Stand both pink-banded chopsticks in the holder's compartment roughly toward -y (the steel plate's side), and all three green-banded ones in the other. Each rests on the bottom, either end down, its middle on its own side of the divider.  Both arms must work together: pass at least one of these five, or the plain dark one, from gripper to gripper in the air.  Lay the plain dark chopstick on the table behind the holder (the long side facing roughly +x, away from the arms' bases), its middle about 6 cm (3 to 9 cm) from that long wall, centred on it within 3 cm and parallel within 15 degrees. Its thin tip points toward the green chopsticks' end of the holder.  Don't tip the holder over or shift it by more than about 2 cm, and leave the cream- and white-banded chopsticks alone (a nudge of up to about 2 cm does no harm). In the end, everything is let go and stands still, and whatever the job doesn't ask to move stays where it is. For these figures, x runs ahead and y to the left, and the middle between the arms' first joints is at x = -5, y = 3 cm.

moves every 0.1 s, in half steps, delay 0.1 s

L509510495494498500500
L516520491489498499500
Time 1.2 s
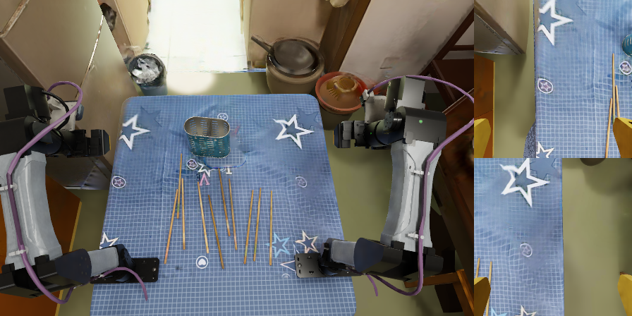C562 R581658351498589546600501502093 L403658342498588547600499507093

L546544485479496495489
L572562481469496490489
L597580476460494485483
L606588474455488484489
L611594470453484486483
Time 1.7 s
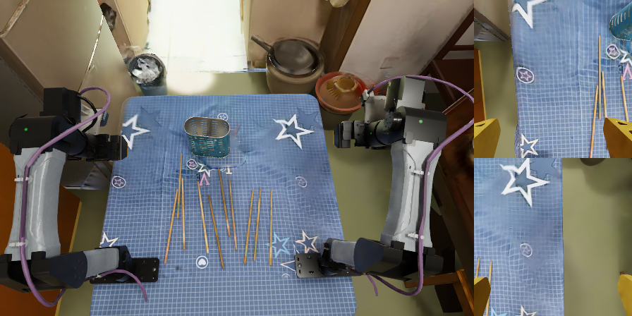C562 R581658351498589546600501502093 L420669341506594532600493502072

L613596467451480488488
L612594466451478491483
L613592467451478491489
L615590469452478492483
L620588472455478492489
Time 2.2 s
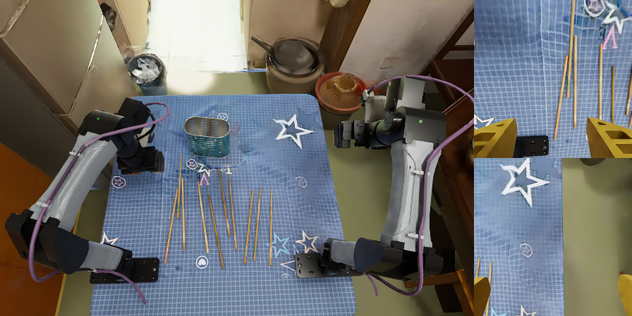C562 R581658351498589546600501502093 L443689336509600501599491509045

L624588474455478492483
L626588472455478495489
L622588473455478498494
L619584473456480499500
L606566483463482498500
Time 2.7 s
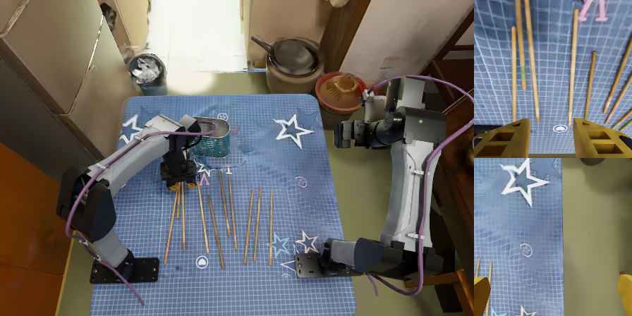C562 R581658351498589546600501502093 L466709331508596473598497518029

L594550490470484497500
L567530493480488499500
L547518495484490501500
L527504491489494499500
L516496491492494500500
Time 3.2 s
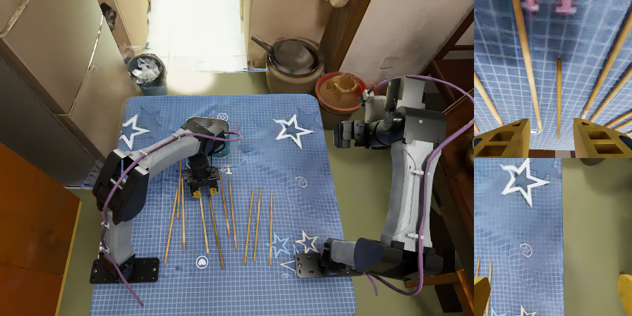C562 R581658351498589546600501502093 L477718331510593463597499523029

L509494489493496501500
L509494489493496501500
L508494490493498501500
L508494490493498501500
L506494489493498501500
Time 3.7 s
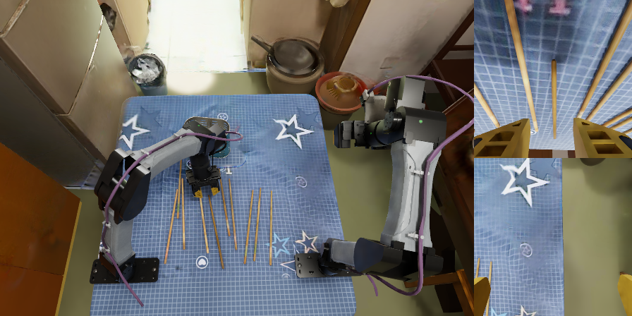C562 R581658351498589546600501502093 L479718332511592464597498524029

L501496489491498502500
L496498487493500504500
L493498490493500504500
L492498491
L495498494
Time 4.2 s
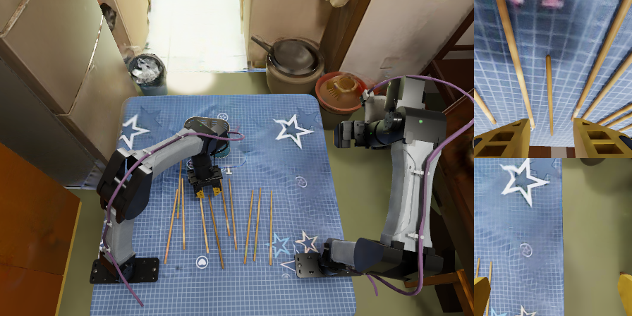C562 R581658351498589546600501502093 L479718330511591461597499525029

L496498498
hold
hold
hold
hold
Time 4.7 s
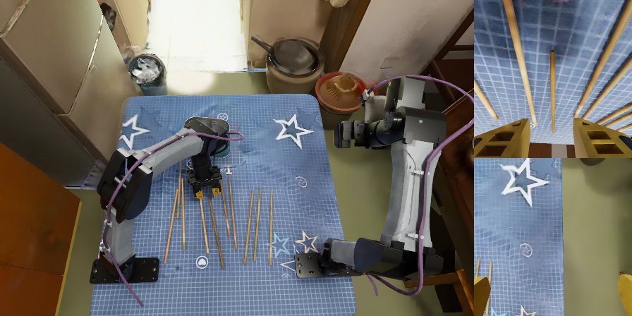C562 R581658351498589546600501502093 L479717330510591460597500525029

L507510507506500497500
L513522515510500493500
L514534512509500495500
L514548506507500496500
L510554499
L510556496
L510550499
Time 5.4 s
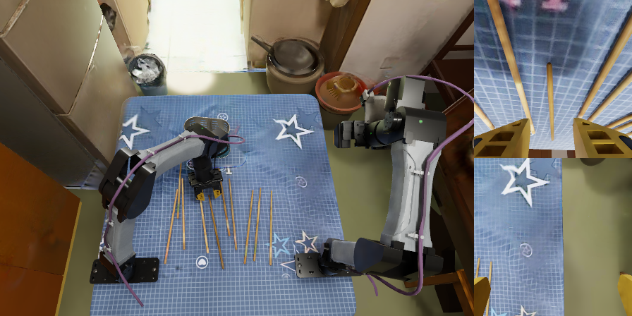C562 R581658351498589546600501502093 L479723329510591460597500524029

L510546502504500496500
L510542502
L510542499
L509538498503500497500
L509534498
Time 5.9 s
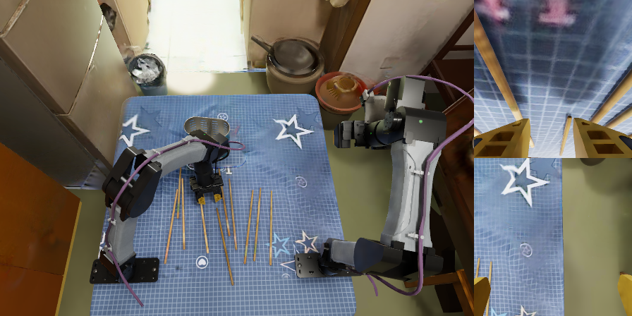C562 R581658351498589546600501502093 L479728329510591460597500524029

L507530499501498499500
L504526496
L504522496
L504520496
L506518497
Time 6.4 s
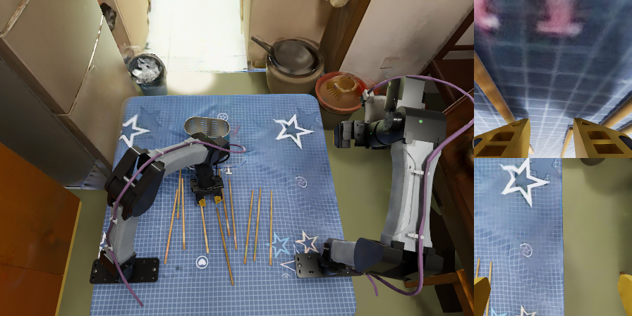C562 R581658351498589546600501502093 L480730328510591459597500524029

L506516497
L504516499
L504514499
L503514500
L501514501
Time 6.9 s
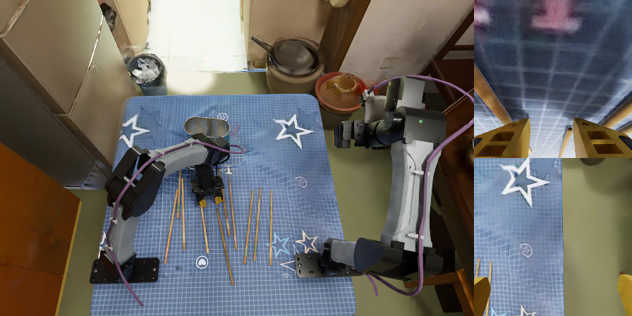C562 R581658351498589546600501502093 L480731328511590459597500525029

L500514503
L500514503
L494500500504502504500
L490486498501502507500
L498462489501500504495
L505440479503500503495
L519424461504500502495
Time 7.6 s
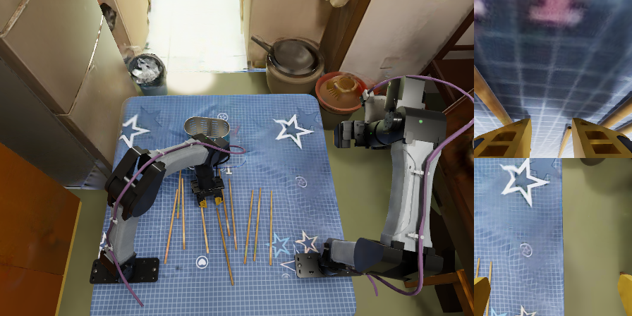C562 R581658351498589546600501502093 L481730326510590457597501525025

L529408452507500499500
L530410459509498498500
L521424470507498496500
L509446486504496499500
L500458497504494499500
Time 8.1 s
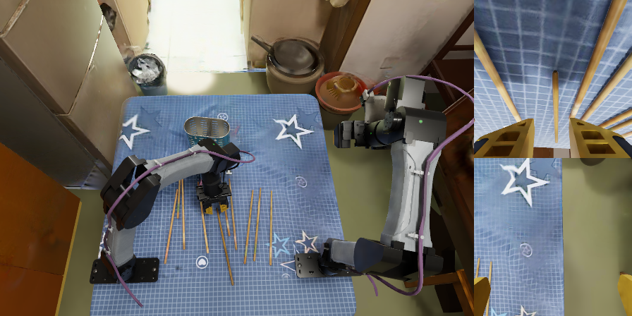C562 R581658351498589546600501502093 L486722318508591459597502523022

L500460500
L500462500504498496500
L500462500504500496500
L500462500504500496500
L501464501504500496500
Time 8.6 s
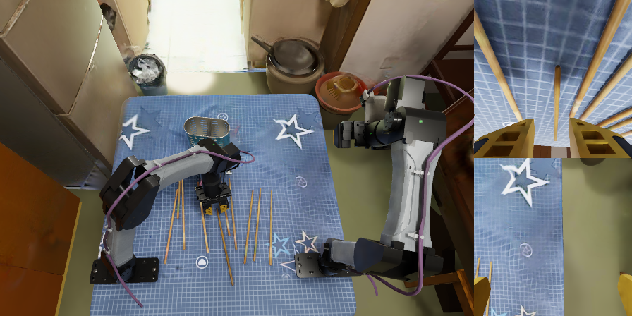C562 R581658351498589546600501502093 L486721318509591459597502525022

L501474501
L500490500
hold
L499506499
L500506500
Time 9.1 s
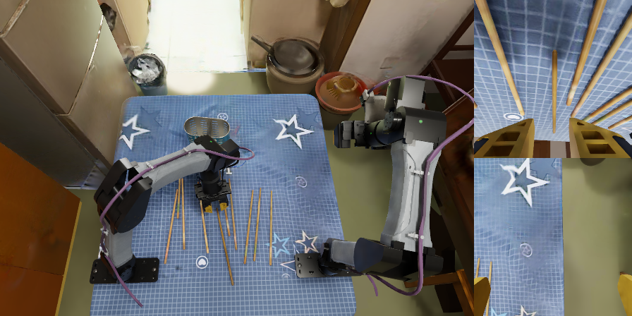C562 R581658351498589546600501502093 L486717318510591461597500525022

L499506501
L499506501
L499506501
L500506500
L499506501
L500506500
L499506501
L500504500
L500504500
L499504501
L499504501
L500504500
L500504500
L507516505503500497500
L512530508506500495500
L513546502504500496500
L512558495
L509556492501500499500
L507550493500500500500
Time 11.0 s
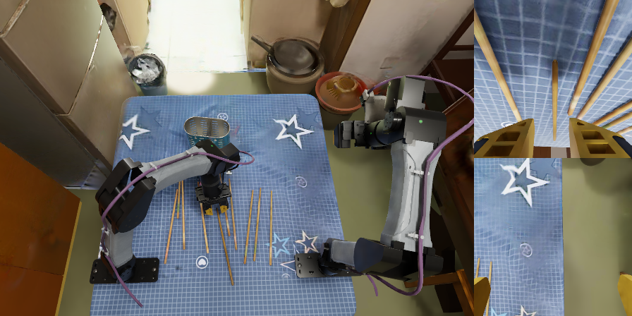C562 R581658351498589546600501502093 L486723317510591461597500524022

L509536498
L507528499
L507520499
L506514500
L507510502
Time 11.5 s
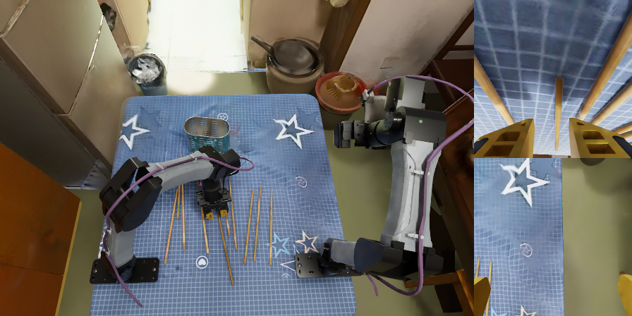C562 R581658351498589546600501502093 L486727316509591460597500524022

L506510500
L504510499
L504510499
L504508499
L504504502
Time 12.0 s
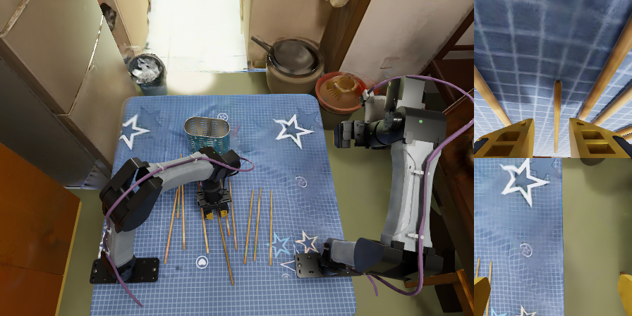C562 R581658351498589546600501502093 L486728316510592461597500524022

L504502502
hold
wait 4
L501504499
L504506502
L504510502
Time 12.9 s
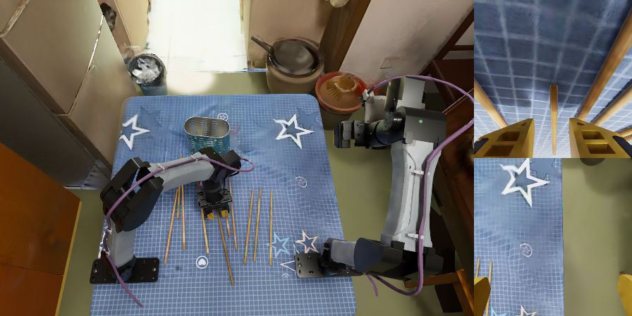C562 R581658351498589546600501502093 L487729316510592461597500524022

L504510502
L504508502
L503508500
L500510500
L500512500
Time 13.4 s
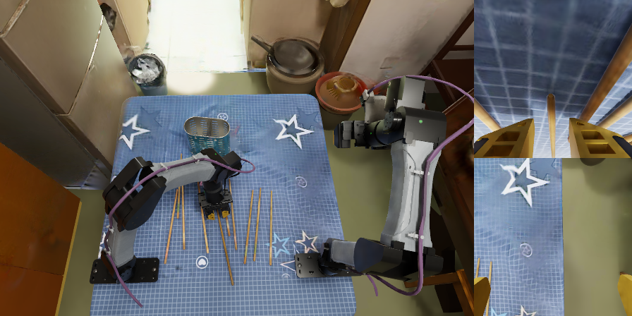C562 R581658351498589546600501502093 L487730317510592461597500524022

L500508500
L501506501
L500506500
L500506500
L499506501
L499504501
L499506501
L499504501
L499504501
L497502500
L496498498
L496498498
L496498498
L496498498500500503477
L496498498500500503477
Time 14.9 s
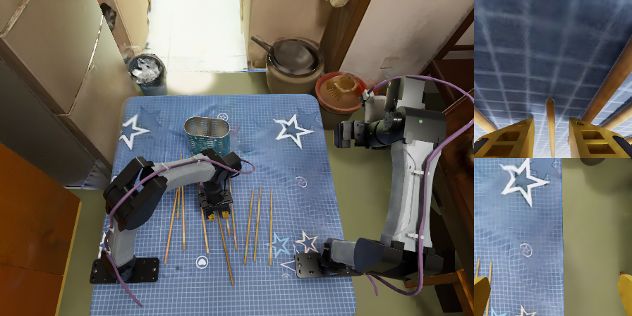C562 R581658351498589546600501502093 L487731316511591460597499525007

L496498501501500501493
L496498501
L496498501
L496498501
L486484494497500506498
L477468486491500511498
L481442493494500508498
L487418504498500504498
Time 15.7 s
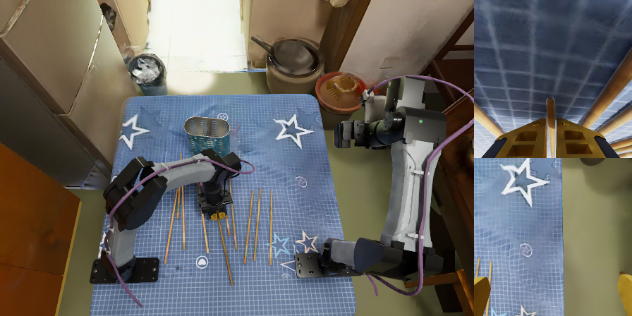C562 R581658351498589546600501502093 L485730315508591458597503524003

L502414517503500497498
L509416522508500490498
L505432514506500492498
L500446508503500494498
L498454507
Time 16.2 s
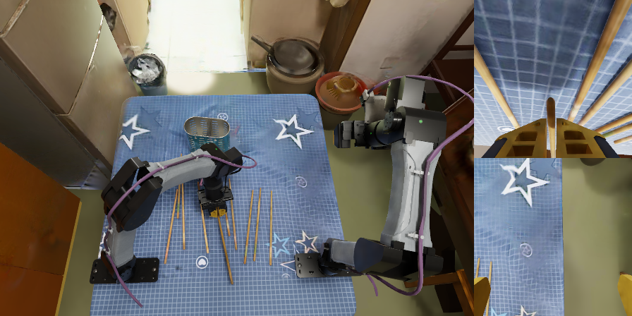C562 R581658351498589546600501502093 L487724316508591459597502524003

L498456507
L500458508504500496498
L500458508503500494498
L500462508505500493498
L498472507
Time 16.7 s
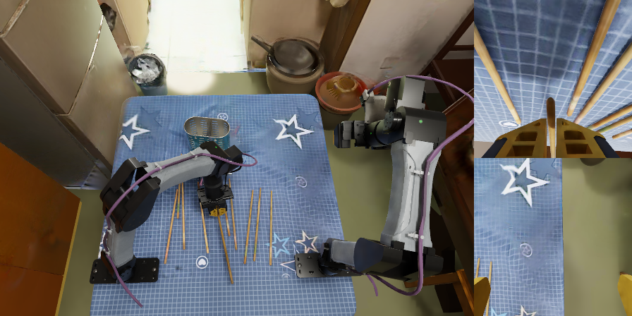C562 R581658351498589546600501502093 L487720317509591460597501525003

L497486503
hold
L501504499
L501506499
L501506499
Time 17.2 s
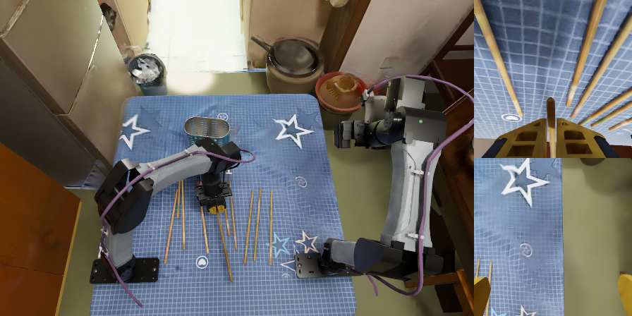C562 R581658351498589546600501502093 L486718317510591461597500525003

L503504500
L503506500
L501504499
L501504499
L503504500
L501504499
L503504500
L503504500
L501504499
L501504499
L501504499
L500504500
L494496508500494500498
L488486516500488500498
L471460542502472496498
L457436566505458493498
L449406590509444489498
L445384601513438485498
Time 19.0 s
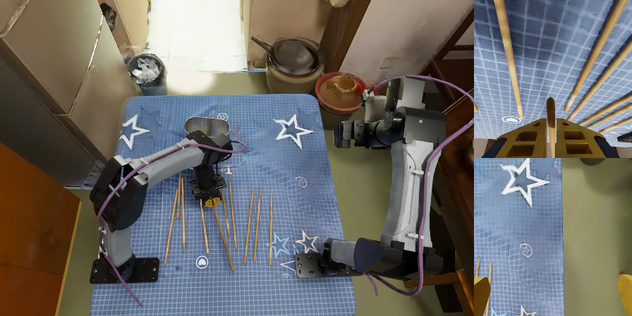C562 R581658351498589546600501502093 L481714327518592465592497540003

L447376605515434484498
L445382604514434482498
L447394608511434479498
L449400611510434478498
L452406619511434474498
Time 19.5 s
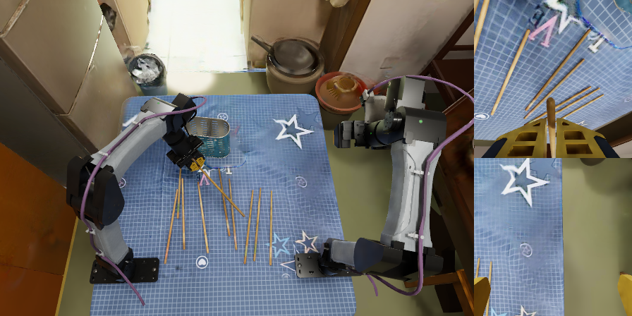C562 R581658351498589546600501502093 L469695352540591489566479572003

L454416625510436472498
L455438632506440471498
L456458645506442471498
L454482652504444469498
L455492659507446469498
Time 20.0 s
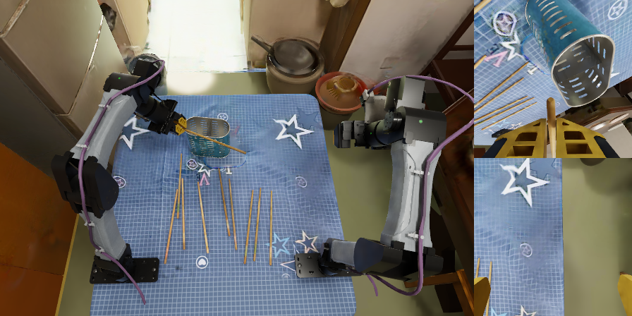C562 R581658351498589546600501502093 L457683377553584513530467589003

L458512659508452474498
L461528657510458478498
L474560632505466487498
L483582612500474494498
L497592583498484504498
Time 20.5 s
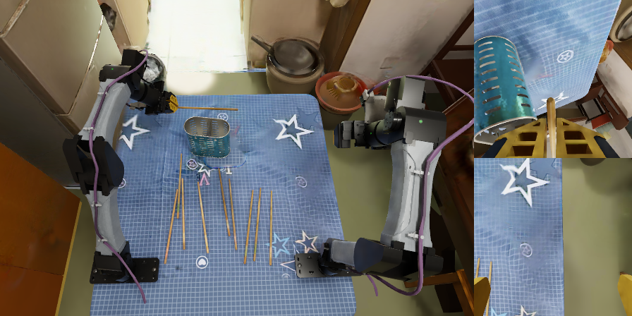C562 R581658351498589546600501502093 L449694401555580525505467594003

L505596568499490514498
L512588546500496521498
L518582535504502526498
L528568531509506522498
L532560533513508518498
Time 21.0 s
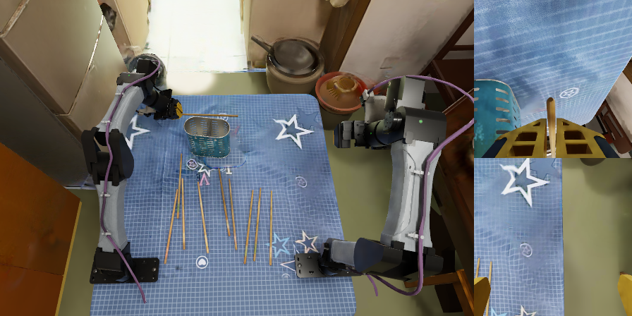C562 R581658351498589546600501502093 L451711406547586521506473596003

L523562531512506513498
L513568526508504509498
L508572520504502507498
L509572519504500507498
L510564518505500506498
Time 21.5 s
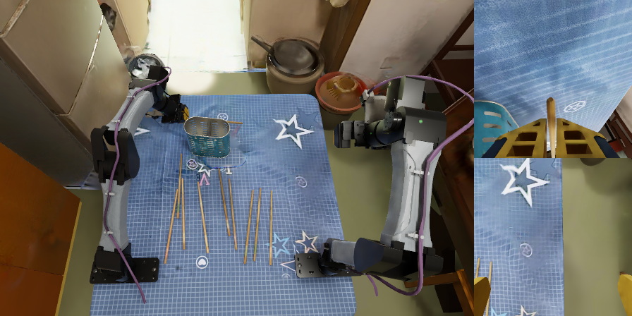C562 R581658351498589546600501502093 L453720408545587521509472596003

L510556518505502506498
L512550519506500503498
L510550518504500504498
L509546513
L509544510
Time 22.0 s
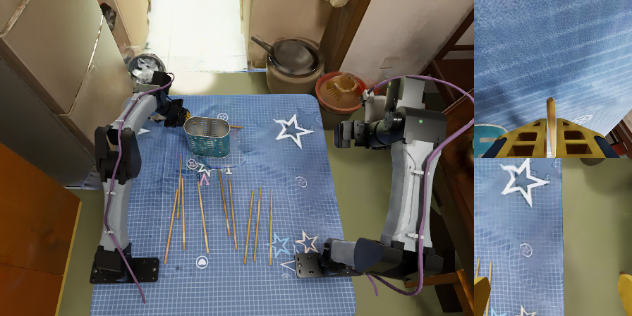C562 R581658351498589546600501502093 L454725408544587521510472595003

L508538509
L507532510
L505526512503500503514
L505524512
L507524510
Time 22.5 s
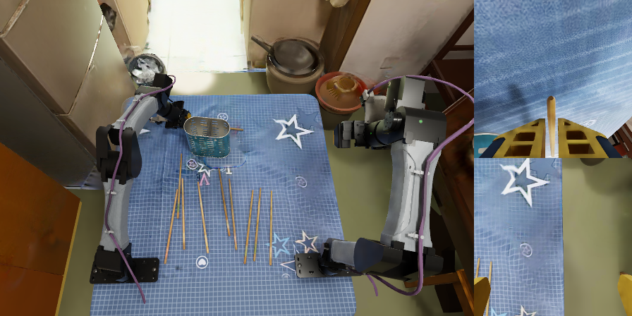C562 R581658351498589546600501502093 L454727408544587521510472595015

L507524510501500504492
L505520509503500503493
L504510510
L501496510
L500496506
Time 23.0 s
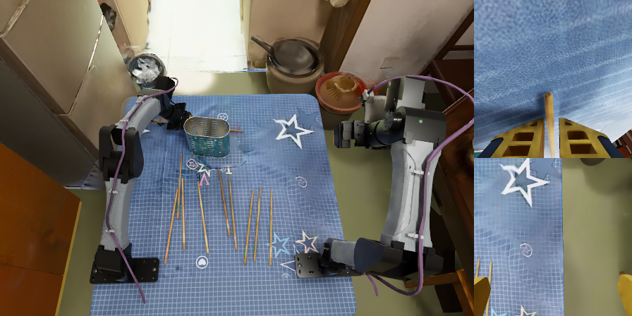C562 R581658351498589546600501502093 L455730409543588521511472595007

L500496503501498501525
L500496500500498500525
L500500497499500501513
L501502489
L499504487493500501500
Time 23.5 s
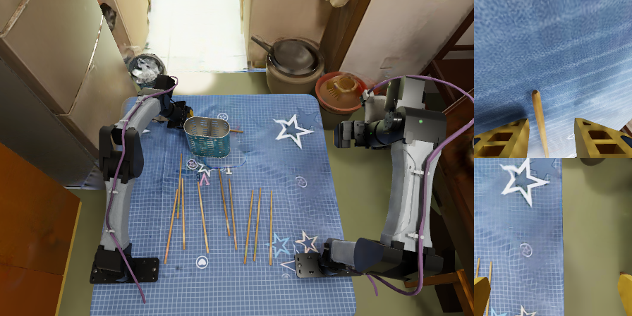C562 R581658351498589546600501502093 L455729411544587524511468594031

L501502489
L501502489
L499502490
L499502493
L497502494
L499502496
hold
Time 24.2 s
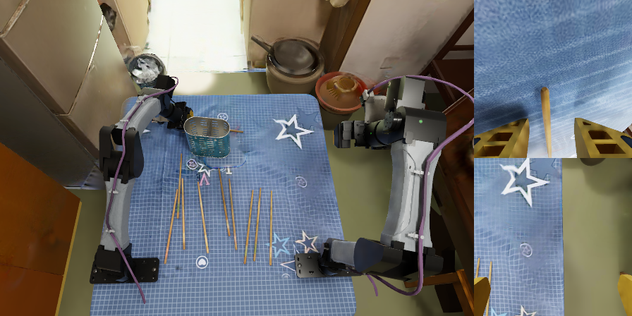C562 R581658351498589546600501502093 L455729409543588522511471595031

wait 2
L497490497
L496478493496500498500
L490460492506510495500
L486444499517520492500
L459434491533538495500
L437424476544552498500
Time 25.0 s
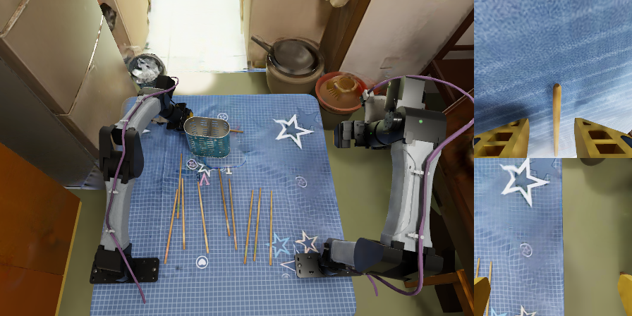C562 R581658351498589546600501502093 L455729406544588518518472594031

L412418456552562507500
L403414450562568514500
L419416444565572522500
L434422436567574529500
L455434435563574537500
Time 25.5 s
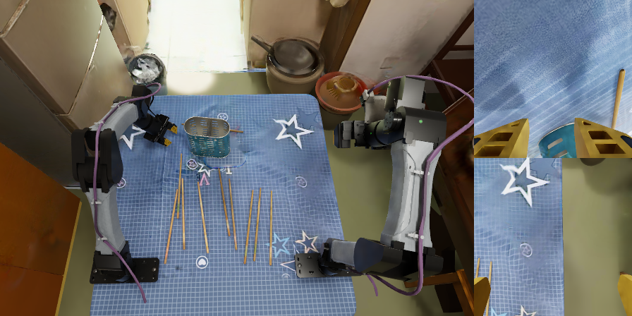C562 R581658351498589546600501502093 L438724387543589514551463578031

L466444436560572543500
L483452445557570548496
L498458450554568551500
L527460462553568552500
L544462468550566549500
